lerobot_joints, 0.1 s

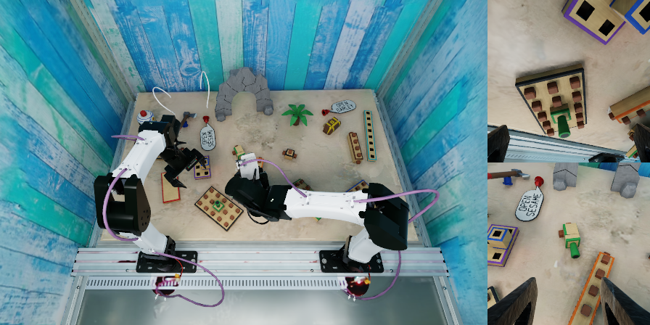R joints 71 93 62 -15 49 33, 255 35 173, 86 18 -48, 25 -97 7, 43. L joints -5 93 73 -74 22 -47, 264 219 118, -10 -36 -93, 69 -69 20, 91. Camera -152 25 943, 49 2 -87, 0 -100 -2
{"right_j1.pos": 70.7, "right_j2.pos": 93.1, "right_j3.pos": 62.4, "right_j4.pos": -14.9, "right_j5.pos": 48.9, "right_j6.pos": 32.8, "right_grip.pos": 47, "left_j1.pos": -4.9, "left_j2.pos": 93.0, "left_j3.pos": 73.1, "left_j4.pos": -73.7, "left_j5.pos": 21.6, "left_j6.pos": -47.2, "left_grip.pos": 100}

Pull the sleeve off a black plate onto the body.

{"right_j1.pos": 77.0, "right_j2.pos": 97.1, "right_j3.pos": 59.1, "right_j4.pos": -8.2, "right_j5.pos": 56.5, "right_j6.pos": 35.7, "right_grip.pos": 46, "left_j1.pos": -6.9, "left_j2.pos": 95.8, "left_j3.pos": 70.4, "left_j4.pos": -76.3, "left_j5.pos": 23.8, "left_j6.pos": -52.3, "left_grip.pos": 100}
